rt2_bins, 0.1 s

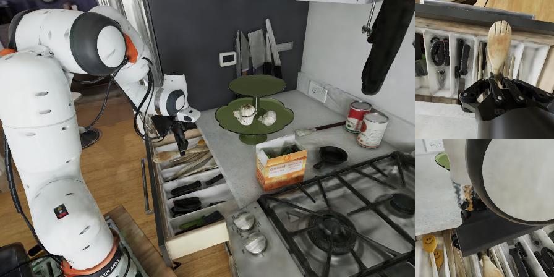R 443 244 -27, -10 3 -99, 32 95 -1, 20. Camera 44 -484 584, 50 66 -56, 75 -66 -11

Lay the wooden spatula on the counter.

0 117 133 129 127 129 123 254
